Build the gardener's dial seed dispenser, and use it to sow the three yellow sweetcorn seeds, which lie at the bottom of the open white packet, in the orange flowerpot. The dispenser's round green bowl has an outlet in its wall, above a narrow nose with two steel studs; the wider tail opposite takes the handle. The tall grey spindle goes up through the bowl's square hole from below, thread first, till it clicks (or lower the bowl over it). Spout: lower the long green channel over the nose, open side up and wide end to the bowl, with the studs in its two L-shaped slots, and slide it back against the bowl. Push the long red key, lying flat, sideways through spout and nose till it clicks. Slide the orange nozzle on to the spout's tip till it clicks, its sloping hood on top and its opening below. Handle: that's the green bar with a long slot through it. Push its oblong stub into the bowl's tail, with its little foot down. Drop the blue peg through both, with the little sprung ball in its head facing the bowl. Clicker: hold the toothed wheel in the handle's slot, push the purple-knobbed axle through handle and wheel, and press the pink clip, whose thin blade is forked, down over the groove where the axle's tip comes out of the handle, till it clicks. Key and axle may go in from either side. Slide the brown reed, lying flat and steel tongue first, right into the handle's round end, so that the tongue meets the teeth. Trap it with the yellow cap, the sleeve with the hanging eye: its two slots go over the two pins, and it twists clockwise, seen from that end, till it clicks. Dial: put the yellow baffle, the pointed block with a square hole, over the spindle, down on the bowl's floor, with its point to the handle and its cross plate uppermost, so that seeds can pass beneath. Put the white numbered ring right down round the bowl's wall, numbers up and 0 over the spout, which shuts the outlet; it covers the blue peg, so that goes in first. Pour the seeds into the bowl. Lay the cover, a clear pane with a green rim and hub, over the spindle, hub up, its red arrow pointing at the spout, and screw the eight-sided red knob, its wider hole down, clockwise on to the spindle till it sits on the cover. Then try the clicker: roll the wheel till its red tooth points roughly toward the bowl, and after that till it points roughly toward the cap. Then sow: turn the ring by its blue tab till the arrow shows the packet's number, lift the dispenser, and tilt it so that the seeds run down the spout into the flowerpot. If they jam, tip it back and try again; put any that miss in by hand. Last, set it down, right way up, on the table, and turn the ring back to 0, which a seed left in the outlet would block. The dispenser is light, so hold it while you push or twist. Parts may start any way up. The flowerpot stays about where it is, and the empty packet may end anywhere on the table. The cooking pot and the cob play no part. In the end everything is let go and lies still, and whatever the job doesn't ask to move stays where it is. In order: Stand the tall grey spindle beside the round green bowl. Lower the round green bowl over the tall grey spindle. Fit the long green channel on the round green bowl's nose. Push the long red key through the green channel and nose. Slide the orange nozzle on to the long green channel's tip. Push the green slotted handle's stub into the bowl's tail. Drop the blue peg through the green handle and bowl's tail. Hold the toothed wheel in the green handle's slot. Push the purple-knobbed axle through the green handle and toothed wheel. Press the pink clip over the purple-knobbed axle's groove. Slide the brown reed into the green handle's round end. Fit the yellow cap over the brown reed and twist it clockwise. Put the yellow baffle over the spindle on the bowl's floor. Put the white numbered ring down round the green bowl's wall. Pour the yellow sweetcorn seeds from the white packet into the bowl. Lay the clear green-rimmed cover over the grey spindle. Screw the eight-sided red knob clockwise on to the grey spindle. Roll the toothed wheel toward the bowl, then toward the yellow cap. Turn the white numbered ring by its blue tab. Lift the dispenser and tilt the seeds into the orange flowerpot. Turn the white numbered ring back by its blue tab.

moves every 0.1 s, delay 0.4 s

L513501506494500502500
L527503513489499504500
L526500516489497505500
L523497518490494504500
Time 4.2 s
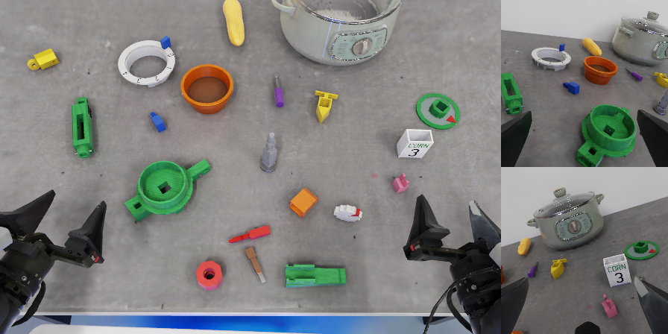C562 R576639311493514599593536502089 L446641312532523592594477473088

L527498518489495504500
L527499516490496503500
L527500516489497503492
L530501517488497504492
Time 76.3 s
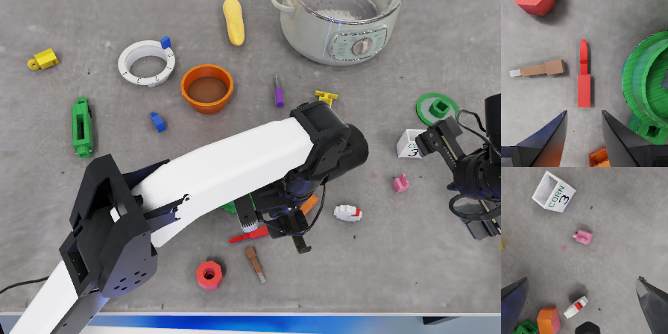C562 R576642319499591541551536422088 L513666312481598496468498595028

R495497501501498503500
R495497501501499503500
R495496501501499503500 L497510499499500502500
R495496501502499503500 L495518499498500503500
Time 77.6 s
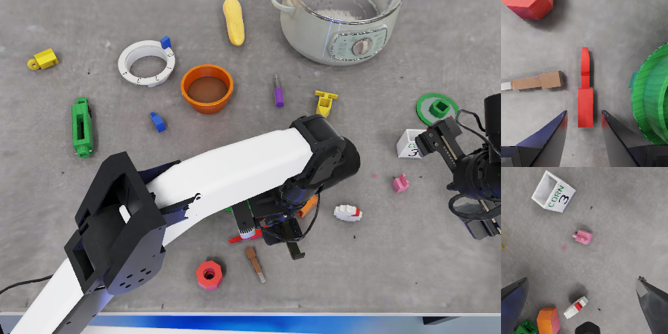C562 R576642319499591541551536422088 L510674311476597493468499595028

R495496501501499503500 L499507501
R495496501501498503500 L499505501500501500471
R495496500501498503500 L500502501500501500471
R495496500502499503500 L500501501500501500485
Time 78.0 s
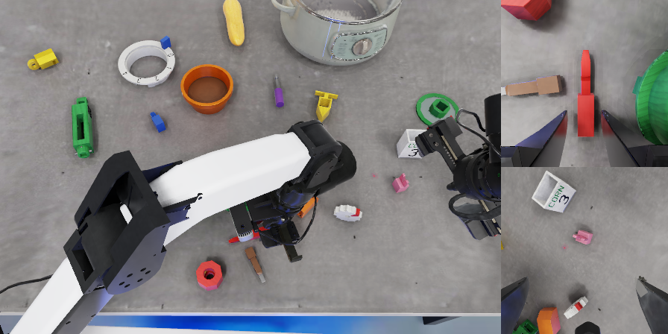C562 R576642319499591541551536422088 L510676311476597492467499595028

R495496500502499503500 L500501501500501501487
R495496501501499503500 L500501500500501501487
R495497501501498503500 L499502500500501501487
R495496501502498503500 L498502500
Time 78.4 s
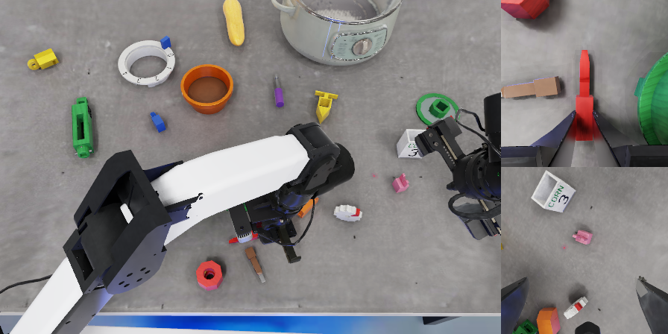C562 R576642320499591541551536422088 L510678311476597492467499595013

R495496501502499503500 L499502500
R495496501501499503500 L499502500
R495497501501499503500 L499502500
R495496501502498503500 L499502500
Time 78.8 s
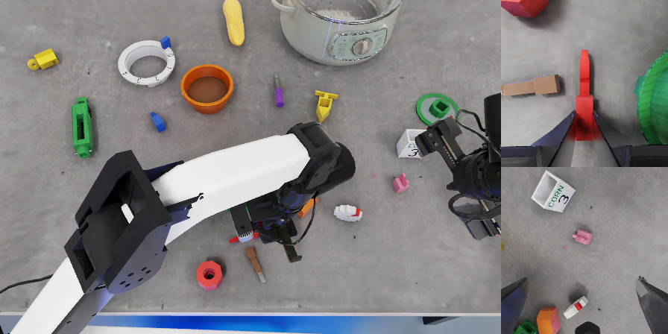C562 R576642319499591541551536422088 L510677311476597492467499595013

R495496501502498503500 L499502500
R495496501501499503500 L499502500
R495497501501499503500
R495496501501499503500
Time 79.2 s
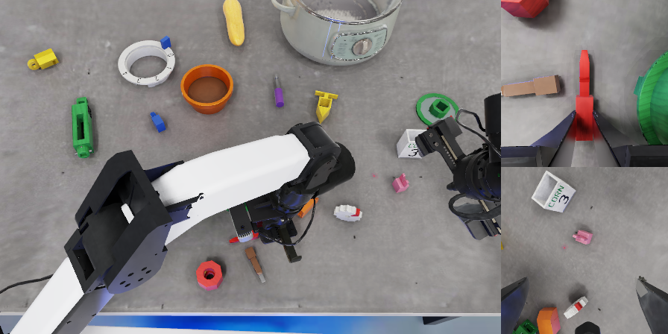C562 R576642319499591541551536422088 L510678311476597492468499595013

R495496501502498503500
R495496501502498503500
R495496501502499503500
R495497501501499503500
R495497501501499503500
R495497501501498503500 L499486500500502500490
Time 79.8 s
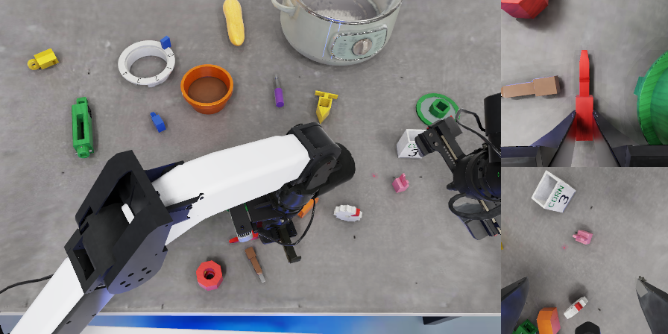C562 R576642319499591541551536422088 L510678311476597493468499595013

R495496501502498503500 L498472500500504499490
R495496500502499503500 L494472499499510498490
R495496501502499503500 L490479498499516497490
R495497501501499503500 L488490498499520497490
R495497501501498503500 L490494500499521496490
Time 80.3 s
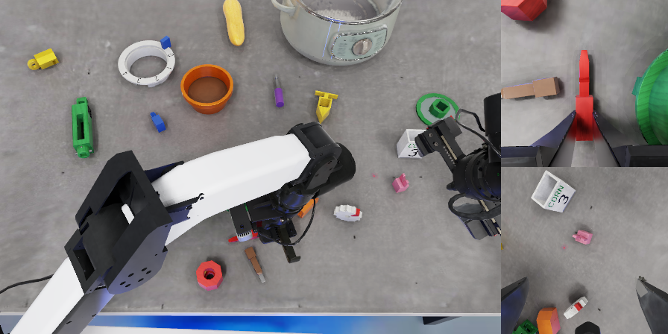C562 R576642320499591541551536422088 L509677311475597493469499595013

R481501503498499508500 L493495502500520495490
R466505505494500513500 L493496502500519495490
R465504505494500514500 L496496502500515496490
R465504504494500515500 L496496502501514497490
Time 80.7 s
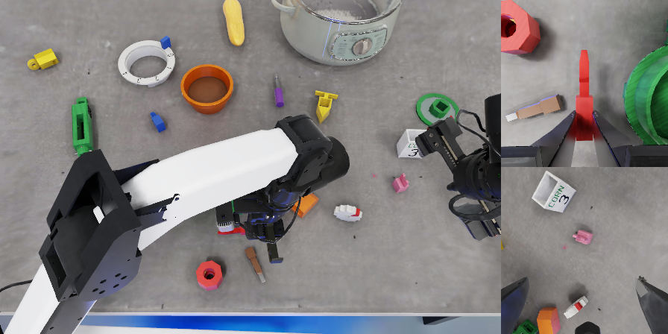C562 R576642319499591541551536422088 L505670311476597496489501599013

R461504504492501516500 L494497502501516497490
R465504504493500514500 L495497502501513497490
R465504504493501514500 L495497502501514497490
R461504505492501515500 L494497502501516497490
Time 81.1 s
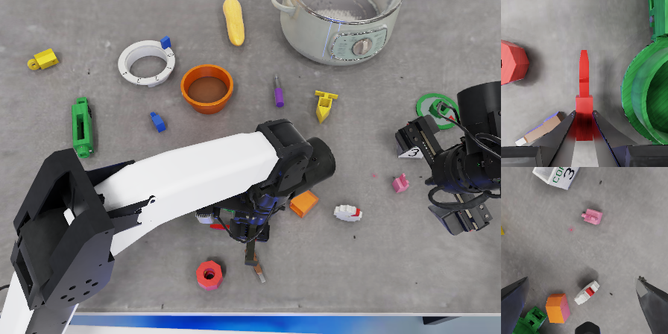C562 R568645321491593535547535419088 L503670311480598499509503600013

R465503505493501514500 L495496503501514497490
R464502505492501514500 L496496503502514497490
R461503505491501515500 L495497502502516498490
R465503504492500514500 L496497503502513498490
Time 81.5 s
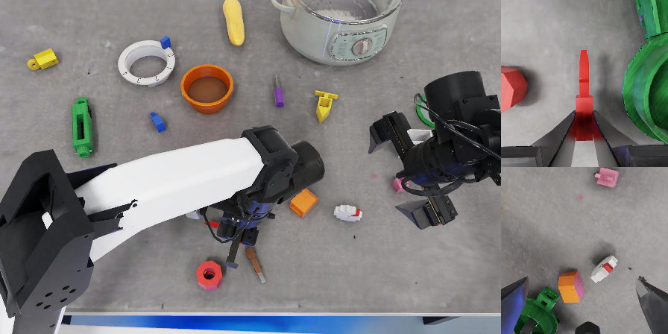C562 R556649323478594525541532414088 L500671310482598502529503596013

R465503503491501514500 L495497504502514498490
R461503505490501515500 L494497503502515498490
R464502503491500514500 L496496503502514498490
R465501503490500513500 L496497503502514498490
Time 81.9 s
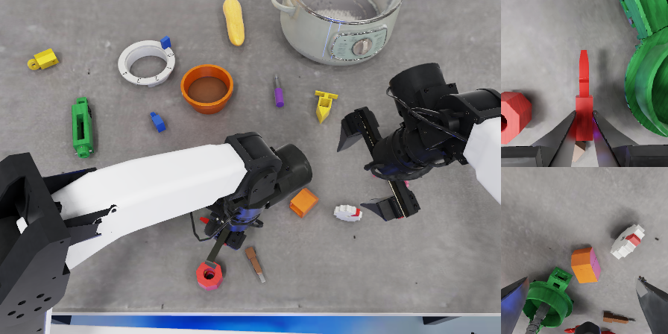C562 R544652325466593515535527410088 L497671310484599505546503589013

R461502504488501514500 L494497504502516498490
R465502502489501513500 L496496504503513498490
R465502502489500513500 L496496504503514498490
R462501504488500513500 L495497503503516498490
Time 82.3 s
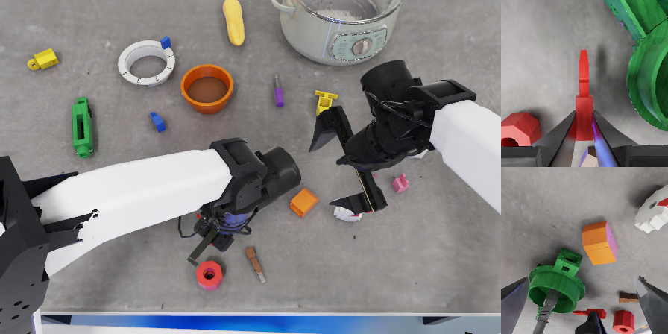C562 R533656327455589506531521407088 L494672310486599508561502580013

R466501502489500512500 L496497504503514498490
R466501501488500512500 L497497504503514498490
R465501503488500512500 L496497504503514498490
R467502501488500512500 L496496504503513499490
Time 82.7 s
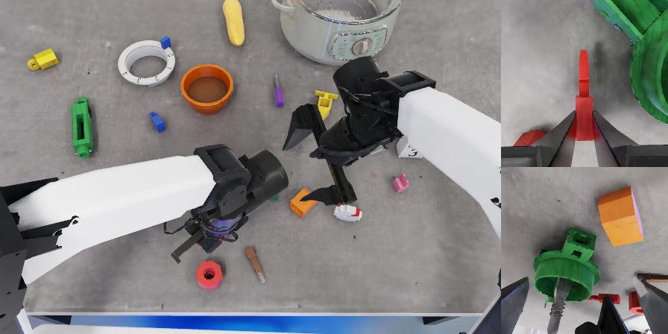C562 R523658329447585497528513405088 L492672310488599511572501569013

R480497499492500509500 L496496505504516499490
R490493499496500506500 L494497504505519499490
R494492499498500504500 L492497505505521500490
R495493498498500504500 L493497506505521500490
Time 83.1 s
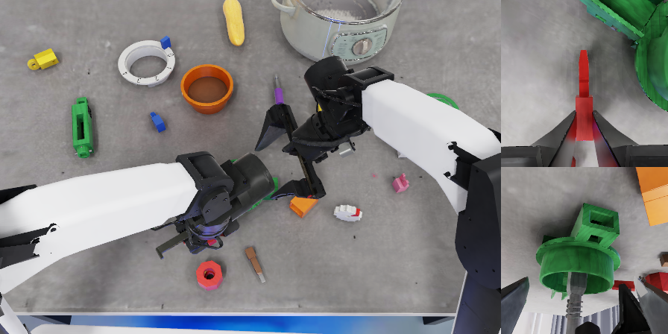C562 R510663332437576485526502404088 L489673309491599514585501553013

R495494497498500504500 L493498506505521500490
R496494497498499504500 L494498506505520499490
R496494497498499504500 L498497506504514499490
R496494497498499504500 L502497508504509498490
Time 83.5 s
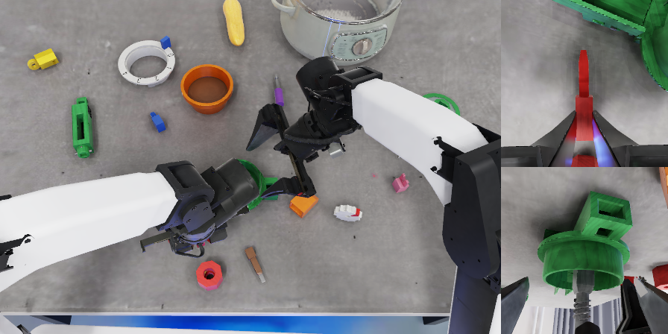C562 R507663332435574483526500403088 L485674309493598518595501532013

R496493498498500504500 L503499509504506498490
R496494498498500504500 L502500510503505498490
R496494498498499504500 L502500511503505498490
R496494498498499504500 L502500510503505498490
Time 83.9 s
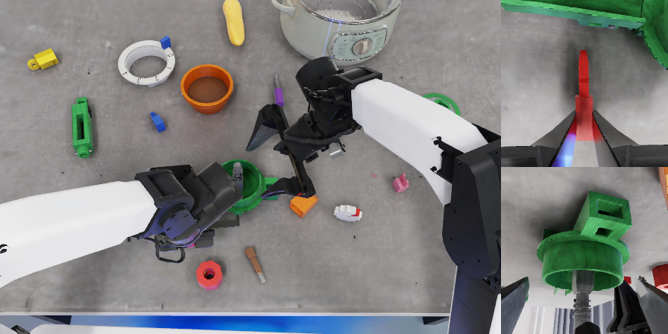C562 R507663332435574483525500403088 L482675309495598521599502512013

R496494498498499504500 L503498508503503498490
R496494497498500504500 L504496506502501497490
R496494497498500504500 L505495505502500497490
R496494497498499504500 L505495504502500497490
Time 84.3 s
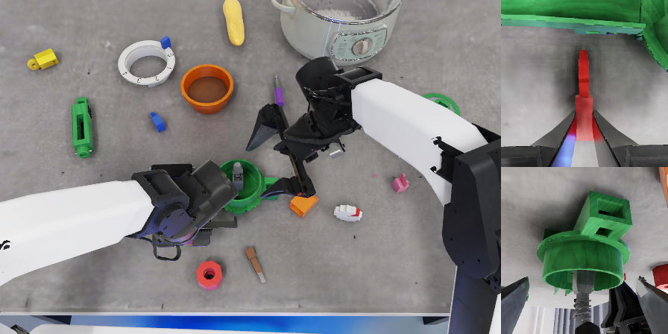C562 R507663332435574483525500403088 L481677311496597522600503505013

R496493497498499504500 L505495504502500497490
R496493498498499504500 L505495504502500497490
R496493497498499504500 L505495504502500497490
R496493497498499504500 L505495504502500497490
